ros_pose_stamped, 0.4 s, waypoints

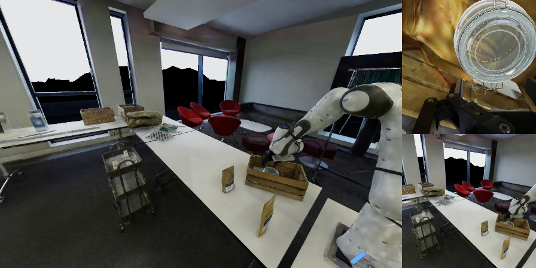R 508 -207 99, 17 -11 -98, 56 83 0, 87. Camera 140 743 703, 73 -58 -37, -62 -79 1
pose: {position: {x: 0.5081, y: -0.2065, z: 0.0992}, orientation: {x: 0.292, y: 0.951, z: -0.030, w: 0.097}}
gripper: {position: 0.0873}

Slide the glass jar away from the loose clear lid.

pose: {position: {x: 0.5156, y: -0.2099, z: 0.0792}, orientation: {x: 0.291, y: 0.951, z: -0.027, w: 0.097}}
